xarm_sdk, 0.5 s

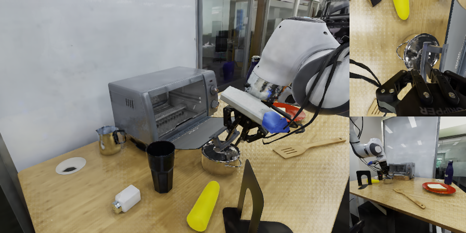R 559 46 100, 35 3 -94, 93 6 35, 27. Camera 312 519 411, 66 -63 -41, -70 -72 -3
arm.set_servo_cartesian([558.8, 45.7, 100.4, 159.4, -0.4, 93.8])
arm.set_gripper_position(256)

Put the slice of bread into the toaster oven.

arm.set_servo_cartesian([535.8, -29.0, 160.2, 158.1, -4.7, 81.7])
arm.set_gripper_position(480)
